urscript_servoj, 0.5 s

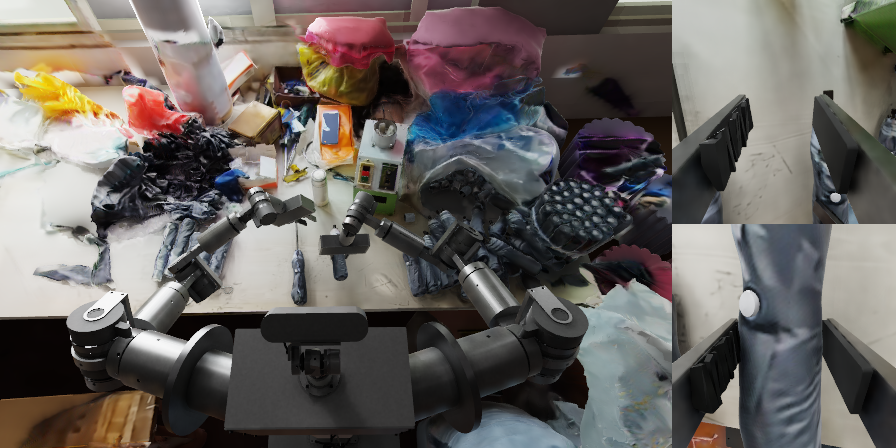R joints 157 -86 -149 -64 49 100 60, 445 -31 87, 13 14 -98, 9 -99 -13, 47. L joints 36 81 -38 -70 -48 77 -67, 577 80 120, 18 -49 -85, 6 -86 51, 37. Camera -181 -44 1422, 50 2 -87, -1 -100 -2
servoj([2.7351, -1.5087, -2.5989, -1.1099, 0.8563, 1.7384, 1.0509]) # right
rq_move(131) # right
servoj([0.6199, 1.4060, -0.6557, -1.2249, -0.8341, 1.3435, -1.1678]) # left
rq_move(158) # left

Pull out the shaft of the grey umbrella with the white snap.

servoj([2.7922, -1.7139, -2.7231, -0.9277, 0.8173, 1.6567, 1.1643]) # right
rq_move(252) # right
